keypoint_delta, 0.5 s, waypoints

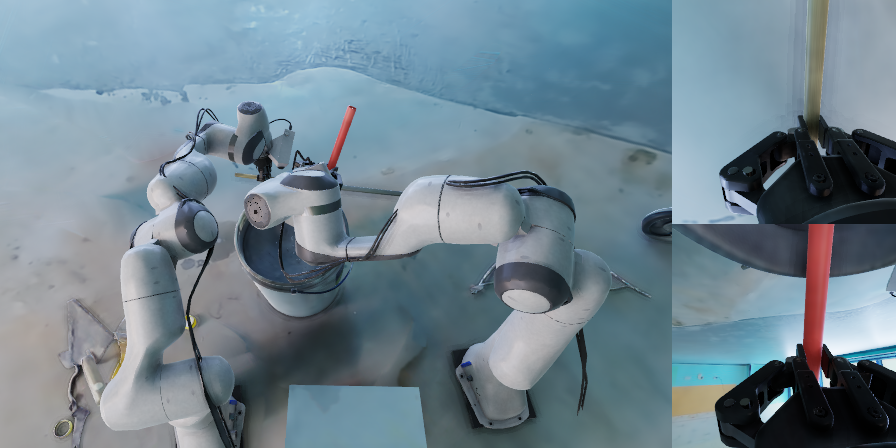R -12 898 680, 39 58 72, -86 -4 50, 21. L -234 1261 912, 2 100 -1, -12 -1 -99, 16. Camera 1283, 0 86 50, 100 0 0

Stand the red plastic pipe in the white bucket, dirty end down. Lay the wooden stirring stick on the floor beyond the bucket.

R498498503481502509518504488 L500501501501500516497499483
